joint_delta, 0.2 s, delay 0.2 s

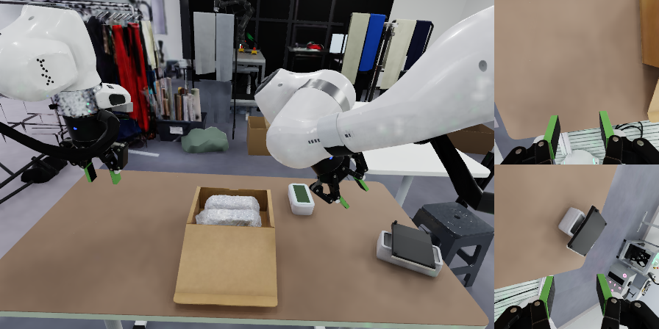R joints -22 -4 57 -116 -30 90 25, 436 -265 220, 2 -67 -75, 30 -71 64, 56. L joints -28 -25 15 -133 8 115 -11, 442 322 232, 9 -1 -100, -8 -100 0, 54. Camera -104 6 588, 87 -2 -48, 0 -100 5

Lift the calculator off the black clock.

R668588355410363475713501
